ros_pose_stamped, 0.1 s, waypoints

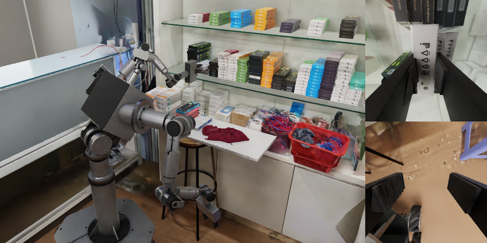R 491 -394 -365, 26 2 -97, 2 -100 -2, 72. L 930 265 323, 94 33 0, 0 1 -100, 22. Base. Camera -417 -1339 928, 53 72 -44, 80 -60 0
right_pose: {position: {x: 0.4908, y: -0.3940, z: -0.3648}, orientation: {x: -0.991, y: -0.008, z: -0.130, w: 0.011}}
right_gripper: {position: 0.0716}
left_pose: {position: {x: 0.9295, y: 0.2654, z: 0.3235}, orientation: {x: -0.575, y: 0.411, z: -0.405, w: 0.581}}
left_gripper: {position: 0.0223}
base: {forward: 0.0000, left: 0.0000, turn_left: 0.000}

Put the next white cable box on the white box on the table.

right_pose: {position: {x: 0.4908, y: -0.3942, z: -0.3648}, orientation: {x: -0.991, y: -0.008, z: -0.130, w: 0.011}}
left_pose: {position: {x: 0.8995, y: 0.2546, z: 0.3234}, orientation: {x: -0.573, y: 0.417, z: -0.410, w: 0.575}}
left_gripper: {position: 0.0170}
